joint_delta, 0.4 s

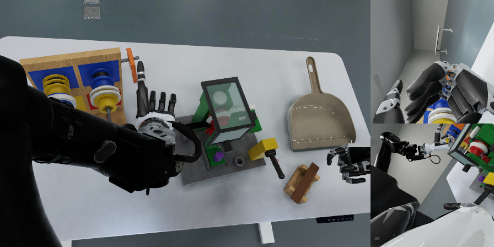R joints 51 -67 1 74 -7 50 -13, 280 -263 225, -6 100 0, 53 3 -85, 37, tips -34 95 198, -37 156 216, -44 110 161, -64 116 153, -85 122 146. L joints -100 19 39 -104 -146 -25 -39, 472 172 247, 95 31 1, 4 -10 -99, 95, tips 36 81 189, 37 203 197, 46 120 151, 68 124 144, 89 128 137. Camera 146 195 762, 39 -19 -90, -7 -98 18

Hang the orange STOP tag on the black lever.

R500500500500500500500499t500500500 L546496495556520520517500
